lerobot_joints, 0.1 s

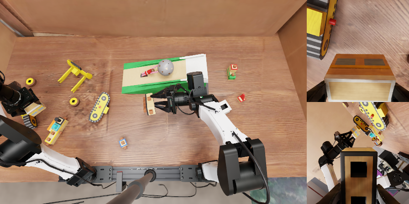R joints 10 89 50 -16 -73 80, 287 -35 189, 2 97 -24, -68 -16 -71, 31. L joints 40 113 100 -78 -1 -1, 282 495 134, -1 0 -100, 66 -75 -1, 63. Camera 53 -33 850, 33 0 -95, -1 -100 0
{"right_j1.pos": 10.1, "right_j2.pos": 88.6, "right_j3.pos": 49.5, "right_j4.pos": -15.5, "right_j5.pos": -73.1, "right_j6.pos": 80.3, "right_grip.pos": 36, "left_j1.pos": 39.8, "left_j2.pos": 113.2, "left_j3.pos": 100.2, "left_j4.pos": -77.8, "left_j5.pos": -0.6, "left_j6.pos": -1.2, "left_grip.pos": 72}

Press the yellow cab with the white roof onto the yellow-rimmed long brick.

{"right_j1.pos": 10.1, "right_j2.pos": 88.6, "right_j3.pos": 49.5, "right_j4.pos": -15.5, "right_j5.pos": -73.1, "right_j6.pos": 80.3, "right_grip.pos": 0, "left_j1.pos": 43.1, "left_j2.pos": 102.0, "left_j3.pos": 88.4, "left_j4.pos": -75.7, "left_j5.pos": -0.4, "left_j6.pos": -6.2, "left_grip.pos": 24}
